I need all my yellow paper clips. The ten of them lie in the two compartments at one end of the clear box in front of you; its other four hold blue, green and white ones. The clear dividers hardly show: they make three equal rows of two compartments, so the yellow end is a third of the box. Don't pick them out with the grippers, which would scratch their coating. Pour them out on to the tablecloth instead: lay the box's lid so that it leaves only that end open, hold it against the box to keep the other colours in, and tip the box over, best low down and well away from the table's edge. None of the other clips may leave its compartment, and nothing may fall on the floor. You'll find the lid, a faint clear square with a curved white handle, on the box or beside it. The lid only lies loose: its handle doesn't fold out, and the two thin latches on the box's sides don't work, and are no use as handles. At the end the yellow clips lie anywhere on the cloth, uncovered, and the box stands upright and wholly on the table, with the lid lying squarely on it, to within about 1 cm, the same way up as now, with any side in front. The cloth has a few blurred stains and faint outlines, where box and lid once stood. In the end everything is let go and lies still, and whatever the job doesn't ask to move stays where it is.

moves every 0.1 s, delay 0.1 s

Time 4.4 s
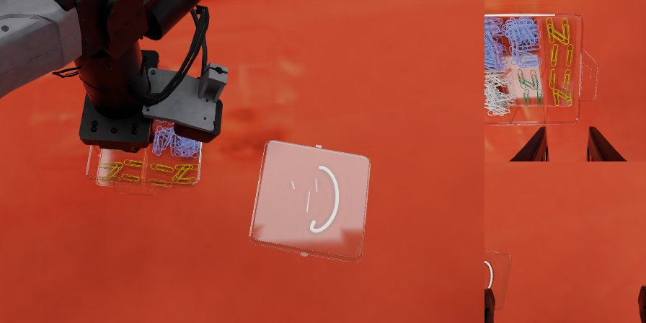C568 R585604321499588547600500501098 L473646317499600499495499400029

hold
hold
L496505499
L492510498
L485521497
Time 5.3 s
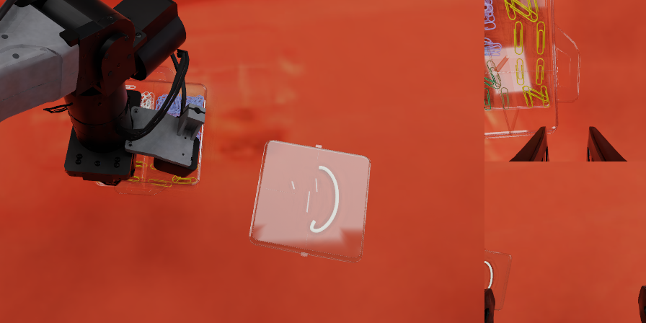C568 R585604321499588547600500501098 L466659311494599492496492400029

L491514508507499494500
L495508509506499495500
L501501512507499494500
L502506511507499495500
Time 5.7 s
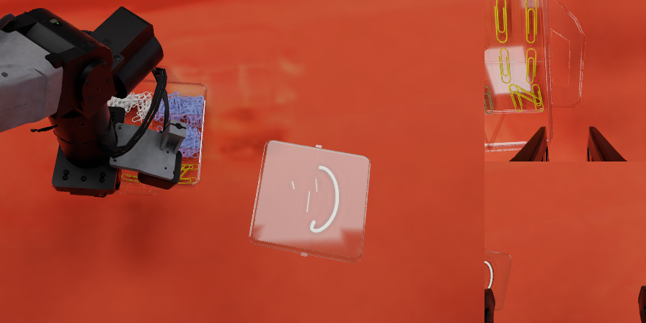C568 R585604321499588547600500501098 L461666310495600493497493400029

L501514508505499496500
L502519508505499496500
L503523509505499496500
L504518510504499496500
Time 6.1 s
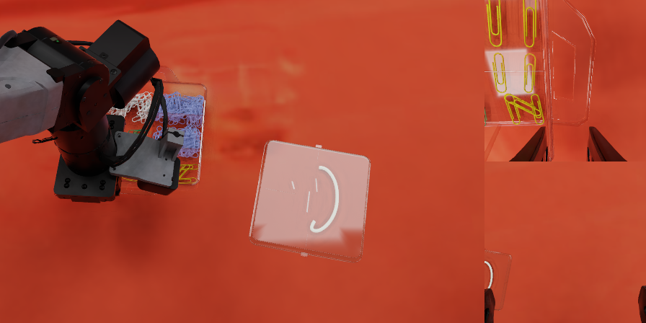C568 R585604321499588547600500501098 L461671310496600495497495400029

L504511510503499497500
L504504510503499497500
L503500508503499497500
L502499506502499498471
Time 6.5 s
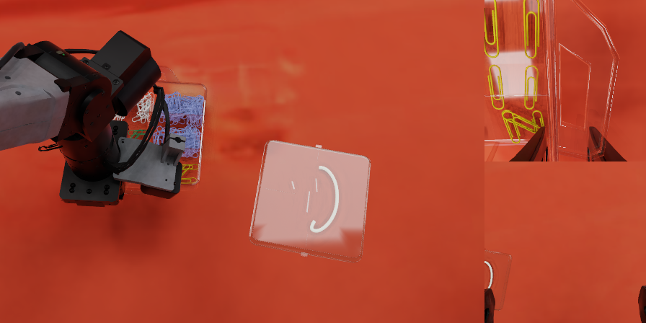C568 R585604321499588547600500501098 L461675311498600497496497400029

L501500505501499498471
L500499504501499499489
hold
hold
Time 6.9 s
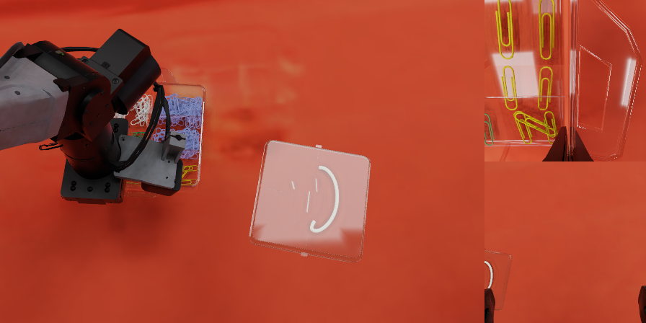C568 R585604321499588547600500501098 L461675312498600499496499400002

hold
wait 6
L501496500
L501492500
L500483496
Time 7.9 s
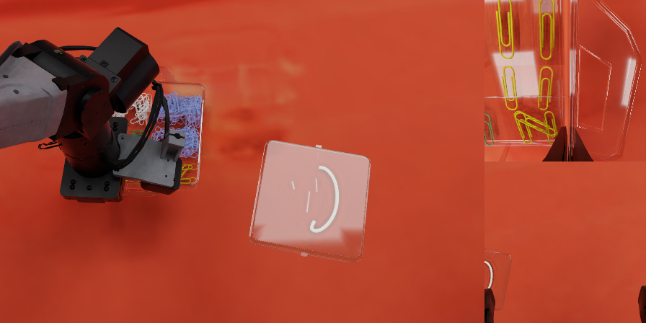C568 R585604321499588547600500501098 L461675313498600499497499400002

L499475492
L497474478
L495475467502502499499
L497480471503502498498
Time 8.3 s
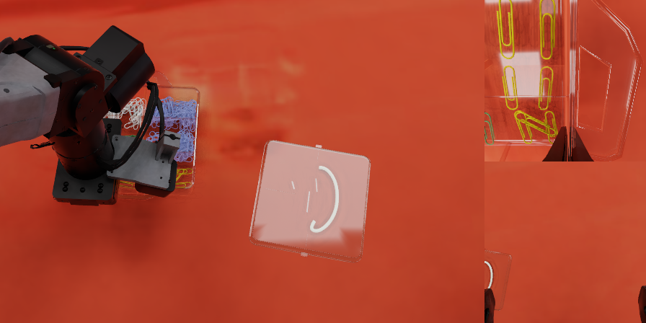C568 R585604321499588547600500501098 L459672309498600496498496400002

L497489468502503499498
L498495469502502499498
L499503476503502499498
L503506487504501498498
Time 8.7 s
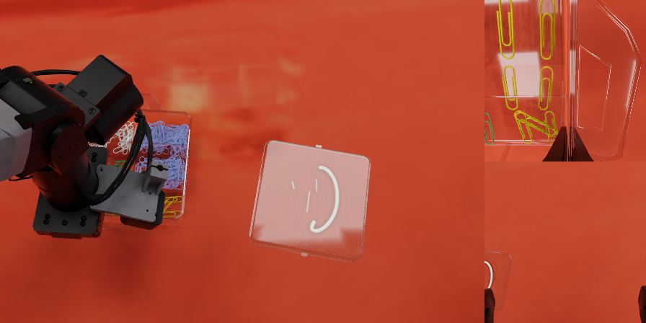C568 R585604321499588547600500501098 L457670298497600494496494400002

L506510499505500497498
L508513505506500497499
L509510506506501497526
L508508505505501498526
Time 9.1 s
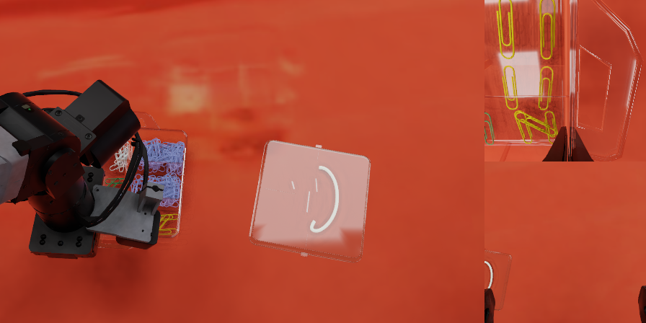C568 R585604321499588547600500501098 L456673295497600495496495400005

L506505503504501499519
L503505500
L502496499
L501488498
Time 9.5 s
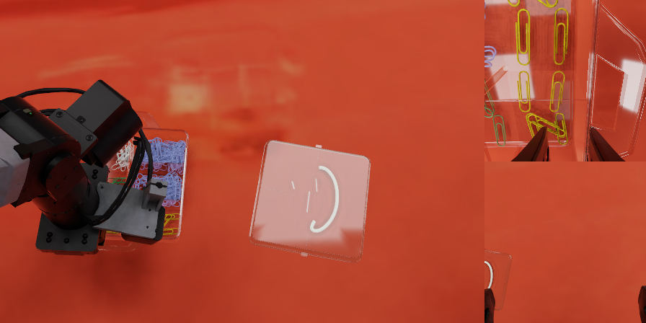C568 R585604321499588547600500501098 L458674297500600498496498400027

L502469498
L503450500
L513441503
L519444502
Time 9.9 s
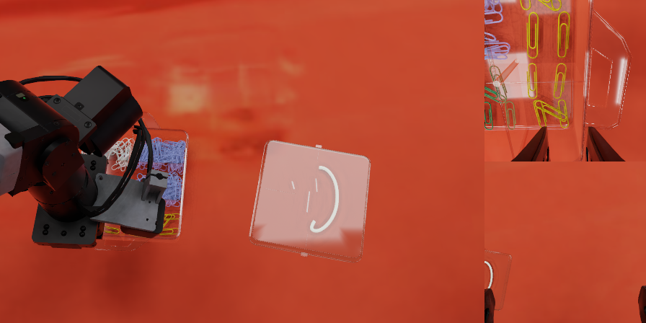C568 R585604321499588547600500501098 L459666298500600498496498400027

L527452500
L532457500497501504500
L527468499497500505500
L519477497497499504500
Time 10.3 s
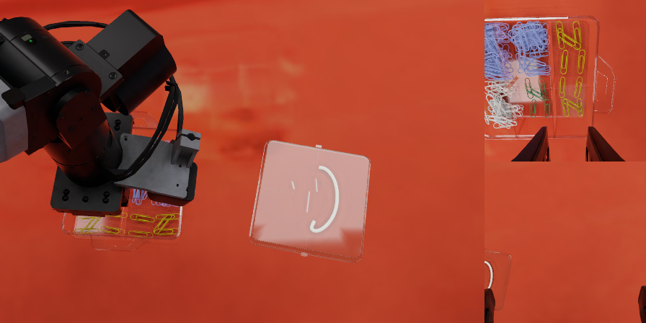C568 R585604321499588547600500501098 L470650303503600501494501400027

L506488492497499504500
L500494492498499504500
L499497493499500503500
L501498495
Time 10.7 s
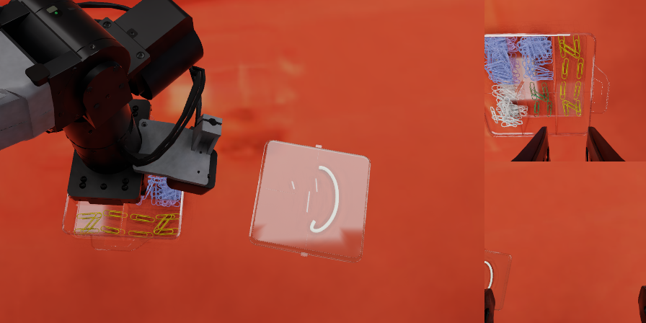C568 R585604321499588547600500501098 L473646302501600499496499400027

L502498497
L503498497
L503498499
L502498500
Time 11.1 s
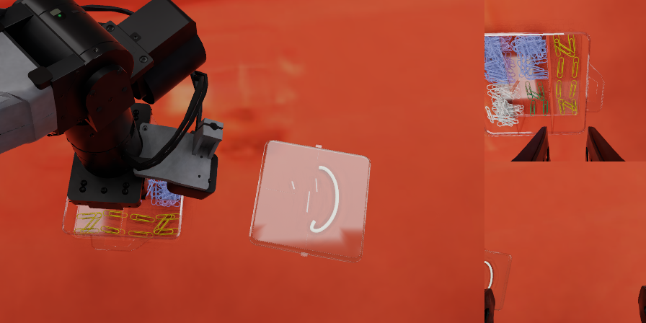C568 R585604321499588547600500501098 L473645301500600498495498400027

hold
hold
L498500501
hold
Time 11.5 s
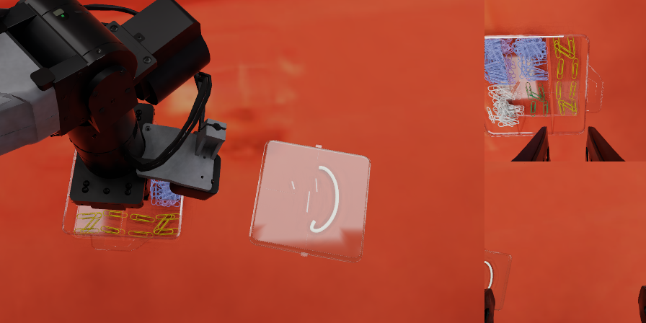C568 R585604321499588547600500501098 L473645301500600498495498400027

hold
hold
hold
R498503502499501502495 L504503500501498499500
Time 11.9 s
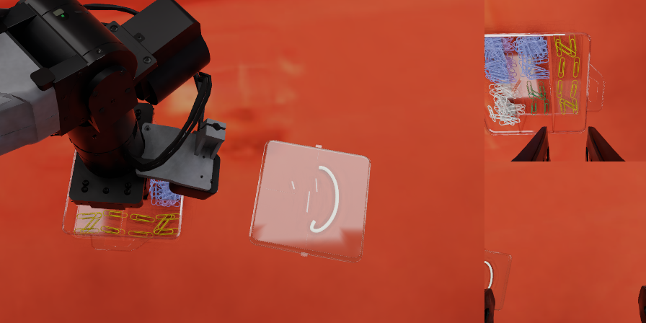C568 R585604321499588547600500501098 L473645301499600499495499400027

R497507504498503504495 L508505500501496499500
R492516509495507509492 L519512500503489497509
R489525514492510513495 L528519500504484495509
R484532518490513517493 L536525500505479493509
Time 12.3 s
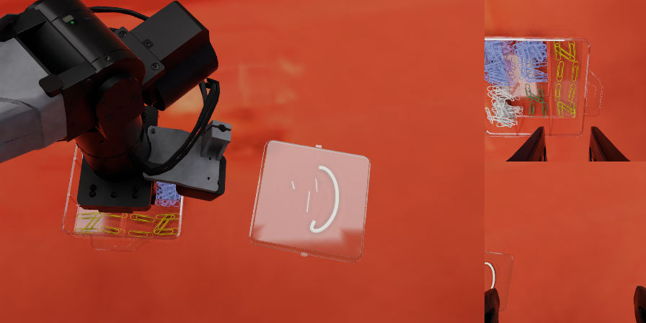C568 R585606322498589545600503497091 L476646301500600500500500400033

R481534519489514518495 L538528499505475492500
R478534517489516518492 L540528499505473491506
R477533516489517518494 L541527498505471489500
R477533513488518518492 L541526497504471488507
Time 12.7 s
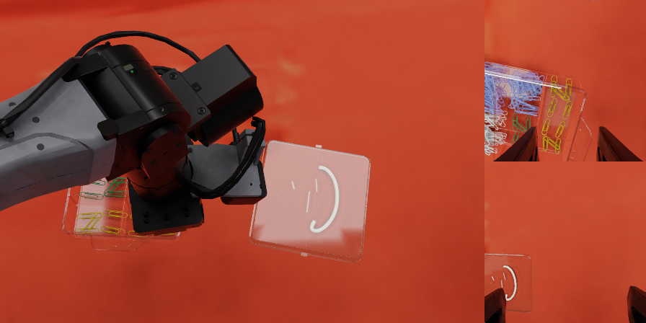C568 R580617327490594533597517483082 L486653299504600504520503402042

R477533512487519517495 L541525495503471487505
R477534510486519516492 L538523495502472487505
R476534508485519516495 L536521494502474487500
R475534506484519515492 L527516497501479489500
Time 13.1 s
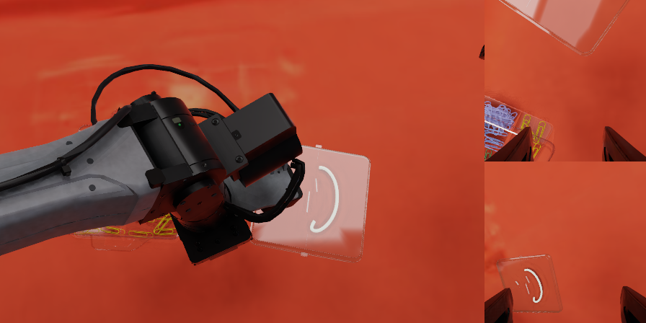C568 R574627330481595523590527464072 L497660295512599508543503410049

R475534504484520514495 L520511500501484492500
R475534501483520513492 L512507504501490494500
R475534499482520512495 L507505504501494496500
R476534497481520511492 L504505504502497498500
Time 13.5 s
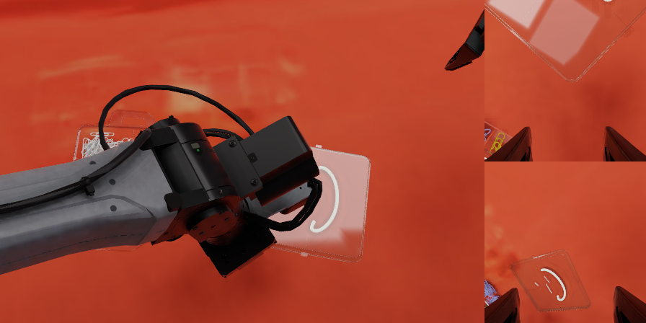C568 R568638332473596512578529445063 L503663294517598511555500417050

R476534495480519510495 L502505503
R476533493480519509492 L501505502
R476533491479520508495 L501506502
R476531489479519507495 L501505501
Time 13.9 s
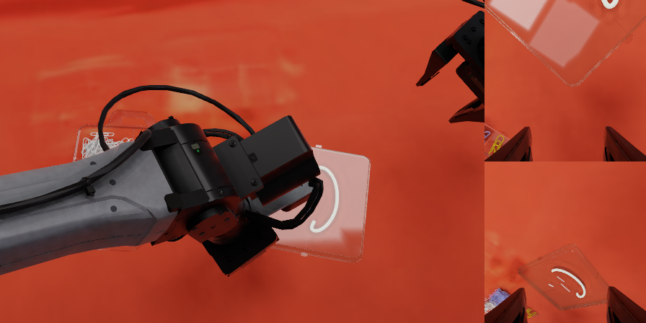C568 R561649332467594501565523428054 L503663294518598512557500418050

R479528488481518506500 L500503501
R482522489483515505500
R486518489485513504500
R487515490487510503500
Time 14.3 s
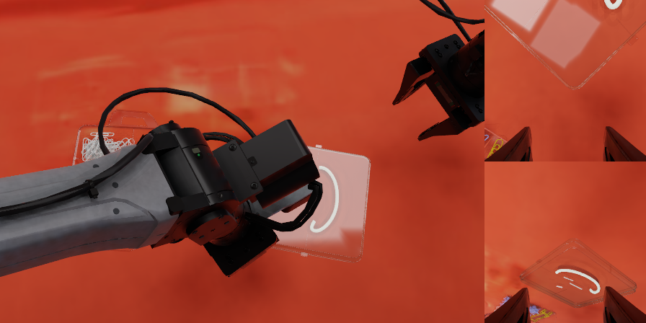C568 R556657330462592492552514416051 L504664295518598513557500418050

R489514489488509503500
R490512488488507502500
R491511489489507502500
R492509489490505502500
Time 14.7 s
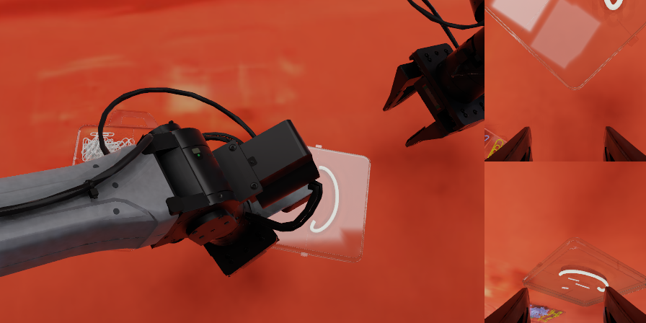C568 R554660329460591488545508411051 L504664295518598513557500418050

R492509488490505502500
R492510488490505502500
R493510488490504502500
R494508489491503501500
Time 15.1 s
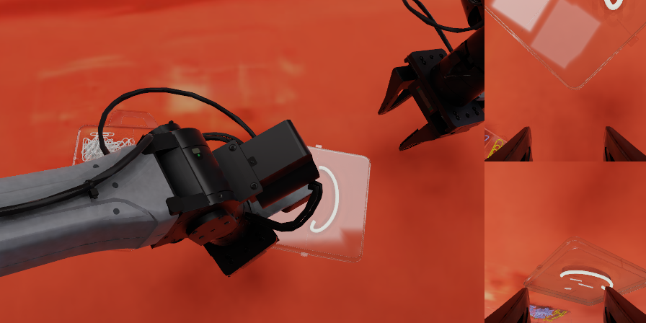C568 R552662328459590486541505409051 L504664295518598513557500418050

R495505490493502501500
R496503490494501501500
R496503490494501501500
R497503489494500501500
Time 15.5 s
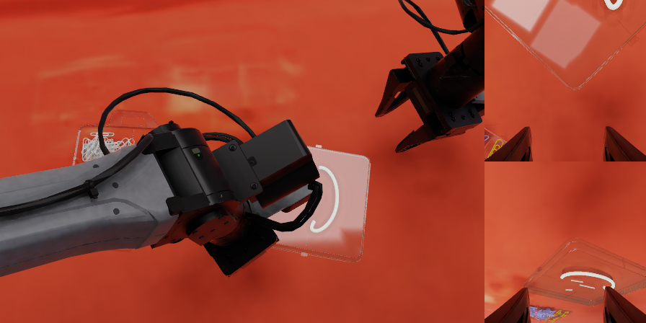C568 R552663328458590485539503408051 L504664295518598513557500418050

R497503490494500501500
R498502491495500501500
R499501493496500500500
R500499496
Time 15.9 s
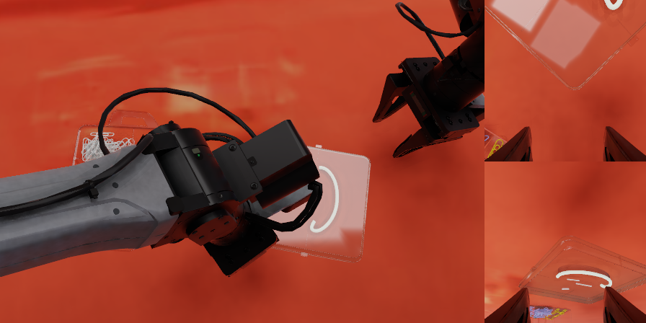C568 R551664326457589482539500408051 L504664295518598513557500418050

R500499498
hold
hold
hold
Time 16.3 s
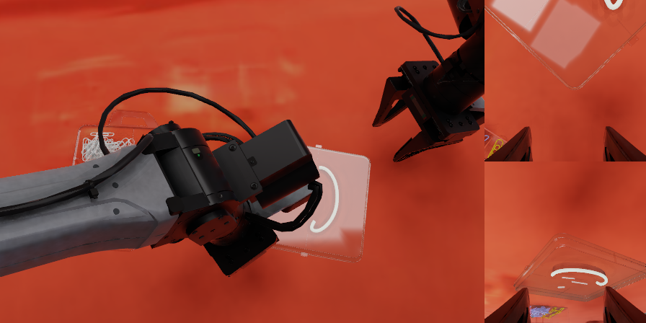C568 R551664325457588480539498408051 L503664295518598513557500418050

R500499502
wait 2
R501499502
R501499502
R501499502
R500504501 L503504501
R499509500 L504508501
R496520499 L509519501
R494528497 L513527502500499499500
R494527497 L513528502
R495524499 L513526503
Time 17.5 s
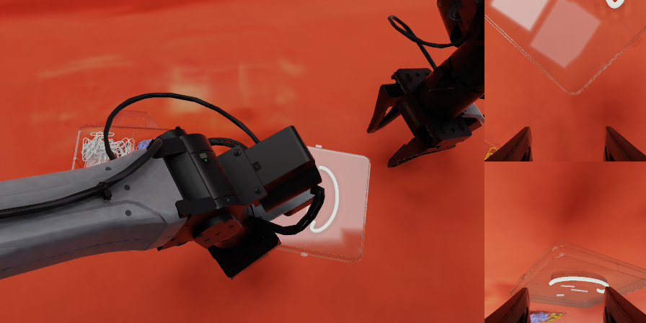C568 R550668324458588479539497408051 L504668294517598512557501418050

R496520502504500500500 L513520504
R497519501504500500500 L513518505
R498515501 L510515503
R498513502 L508514503
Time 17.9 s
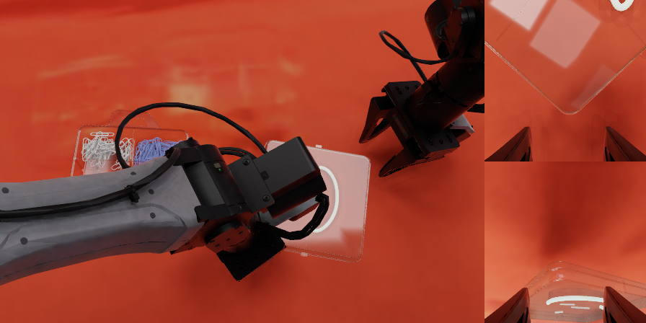C568 R548673323458588480540498408051 L506674295517598512557500418050

R498512501 L507513503
R498513499 L507515503
R498512498 L505514502
R499512498 L505514502
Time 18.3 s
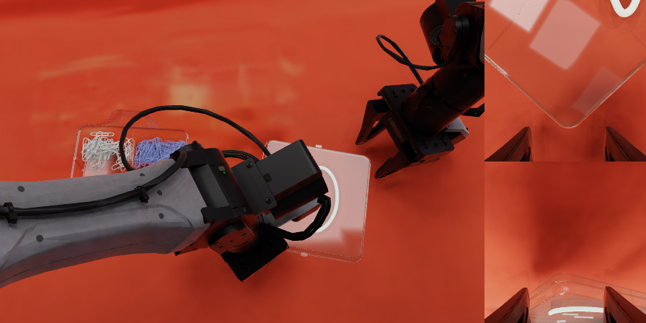C568 R548676324458589481540499408051 L508676295518598513557500418050

R499512498 L505514502
R499510498 L505512502
R499508498 L504510501
R499505499 L503508501
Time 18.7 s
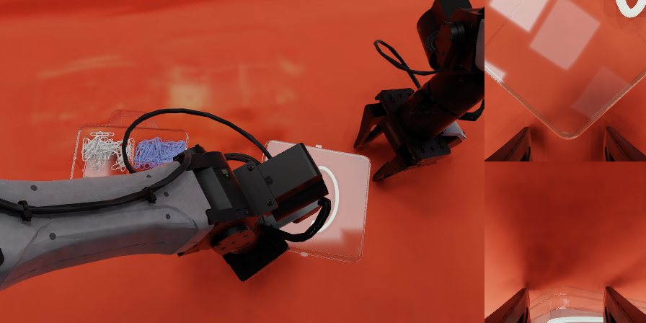C568 R548678324458589481539499408051 L508678296518598513557500418050

R500504498 L503507501
R500504498 L503507501
R500504498 L503507501
R500503498 L503506501
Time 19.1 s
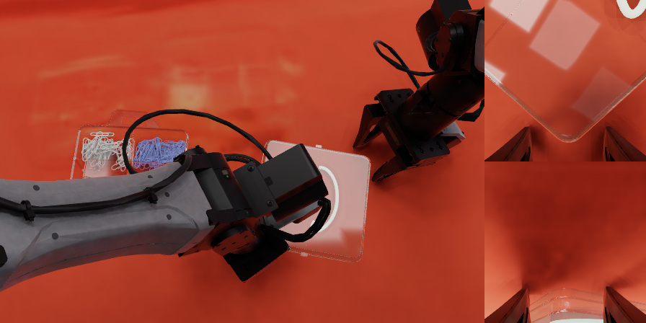C568 R548678324458589481539499408051 L508679296518597513557500418050

R500503499 L502504501
R500503499 L501504501
R501502498 L501504500
R501502498 L501504500
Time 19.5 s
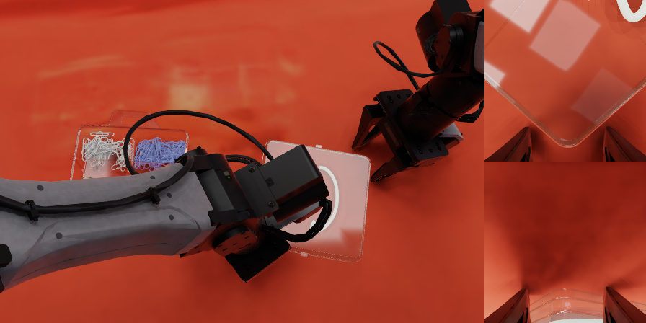C568 R547678324457588482539500408051 L509679296518597513558500418050

R501502498 L501504500
R501502499 L500503500
R501502499 L500503500
R501502499 L500503500
R501502499 L500504500
R501502499 L500504500
R501499499 L500500500
R501496499 L500496500
R498496497 L503496502
R495497495 L506497504
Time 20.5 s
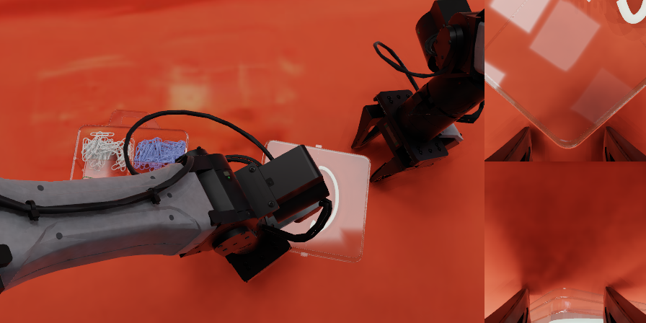C568 R547678324457588482539500408051 L509679296519597513558500418050

R493497493 L508498505
R492498493 L507498505
R493499494499500500500 L507498505
R492499492 L509498507
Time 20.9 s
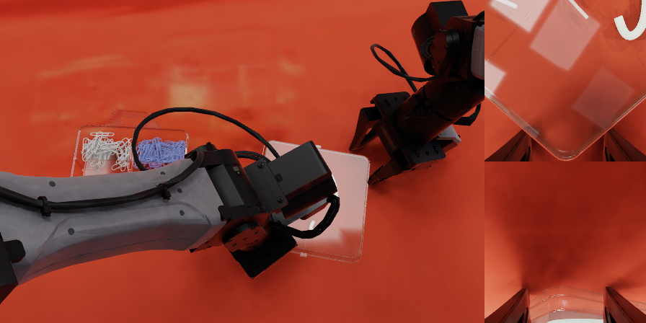C568 R546678323458589482539500408051 L510679297517598513558500419050

R491499491498500502500 L511497508501501497500
R490498490497499502500 L513496509502501495500
R489496486495499503500 L515493509503501494500
R488493483493499504500 L516490509503501494500
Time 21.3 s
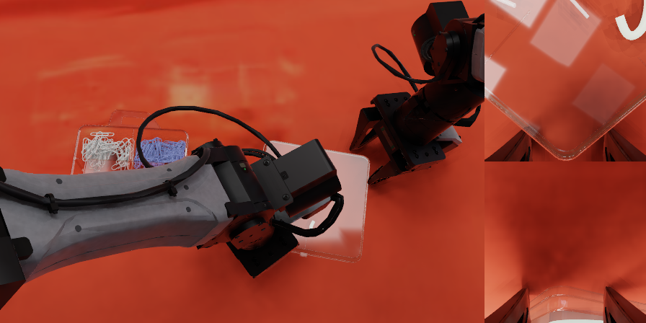C568 R546678323458589484538501407051 L510679297516598512558501419050

R488482479491499504500 L515481508503501494500
R488472475489499504500 L513471508502501495500
R483459478489499504500 L509458509503501494500
R481446487492501505500 L507445511503501493500
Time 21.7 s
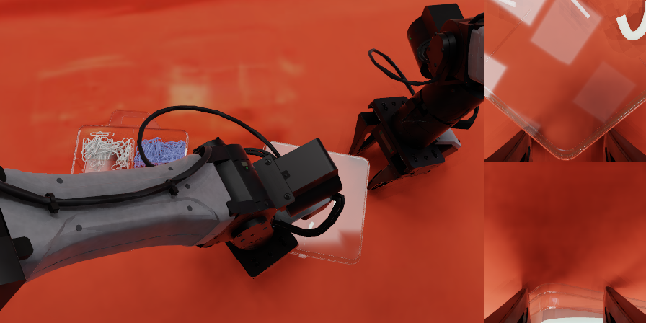C568 R546678320460589480539496408051 L510678296514599510558501418050

R469440496495500505500 L499437516505500491500
R459441502497501505500 L493429520507500488500
R451453505498500505500 L486434522508500486500
R448465505498500506500 L484446522508500485500
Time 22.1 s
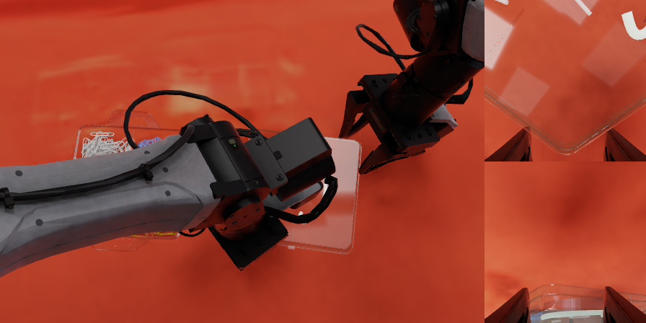C568 R539665323461590479540496409051 L504669297510599509560501420050

R451475501497500506500 L488459519508502486500
R450483500495499506500 L487468519508502487500
R448488500493498506500 L484472518507502487500
R452488499493498506500 L488473518508502486500
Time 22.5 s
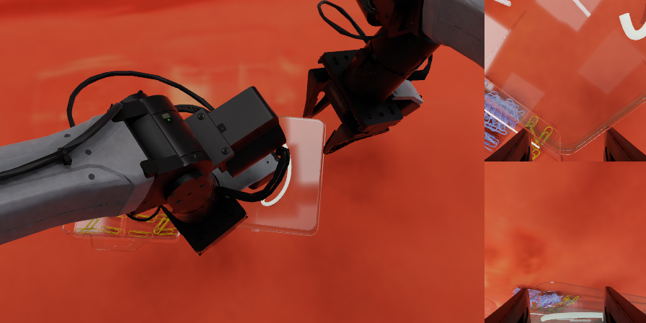C568 R526661326462590481543499410051 L492664300510599511562502422050

R451487499494498506500 L486472519508502486500
R451486499494498505500 L485473520508502486500
R454486498494498505500 L488474519508502487500
R451487497494497505500 L485475519508502488500
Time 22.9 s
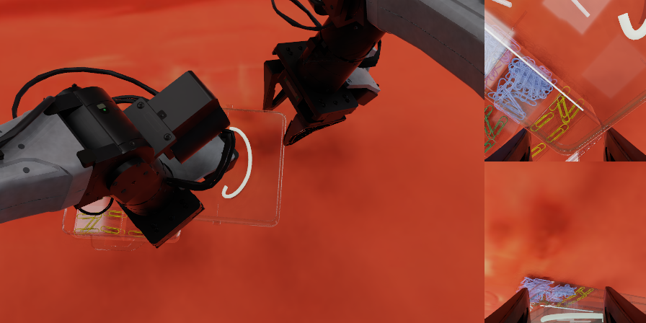C568 R514661329463590479546498411051 L480664302511599511564502424050

R451488496493497505500 L483476519508503488500
R455488495493497505500 L486476518508503487500
R452488494493497505500 L483476518508503488500
R452488492492497504500 L482477518509503488500
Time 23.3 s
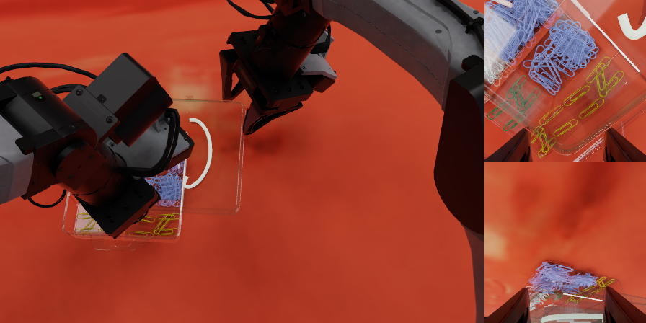C568 R502661332463590478548498412051 L469663304511599511567501426050

R456487491492497504500 L485478517509503489500
R455489492494496505500 L485479518509502489500
R455489493495496505500 L487480520509502489500
R457496499498496507500 L493486522510501488500
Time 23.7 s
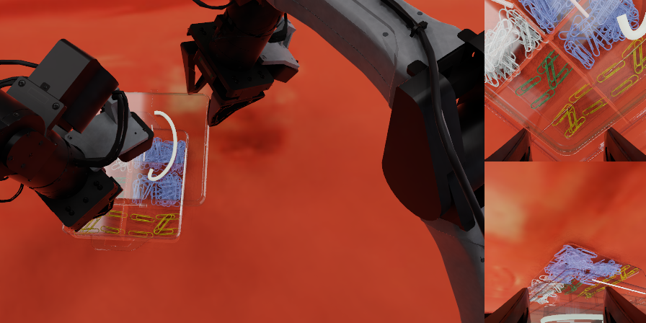C568 R490660335464590476551498414051 L458663306511599512569501428050

R462502501500496508500 L500491521511501488500
R474502496499497507500 L511491518511502488500
R482503495498498507500 L515492518511503489500
R484502495499498507500 L516493516511503489500
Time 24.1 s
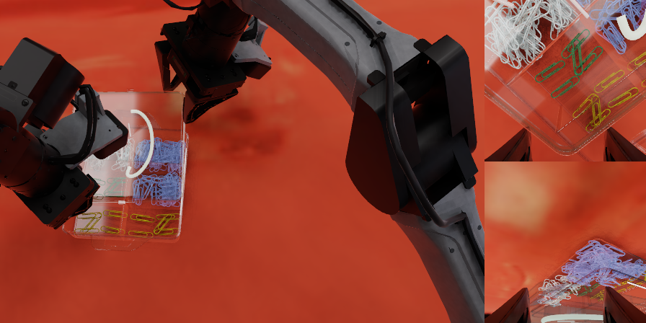C568 R483664337464590477553499415051 L452666307511599512571501430050

R485504495499499507500 L516496515510503490500
R486502495499499507500 L515496515509503490500
R486498494499498506500 L514495513508503491500
R487494493499498506500 L513495511506503492500
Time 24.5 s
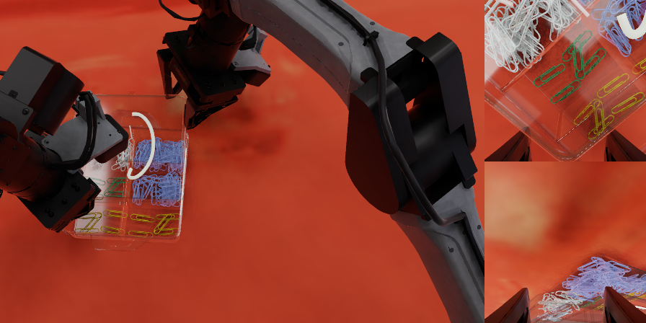C568 R483669337464590476552498415051 L452668307512598514571501430051

R488493492498498505500 L512496509505503493500
R489495492498498505500 L511498507504503493500
R490496491498498505500 L510500506504503493500
R490496491498498504500 L510500506504503494500
R490493492498498505500 L510498506504503494500
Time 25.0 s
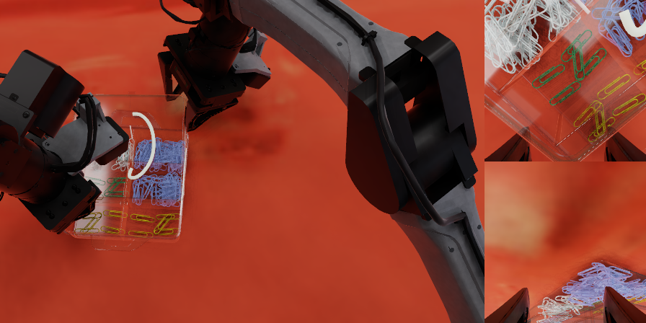C568 R484670337464590476552498415051 L452670307512598514571501430051

R490489493498498505500 L509493507504503494500
R490489493498498505500 L509492507504502494500
R490489492498498505500 L509492507504502494500
R490489492498498505500 L510492507504503494500
R490489493498498505500 L509492507504502494500
R490490493498498504500 L509493506504502494500
R491490493498498504500 L509493506504502494500
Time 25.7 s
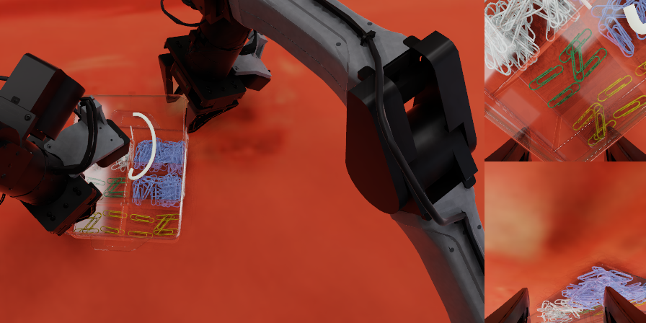C568 R484671337464590476552498415051 L452671307513598513571500429051

R491490493499499504500 L509493506504502495500
R491493494499499504500 L508493507503501496500
R492494494499499504500 L507493507503501497500
R492494494499499504500 L507493507503501497500
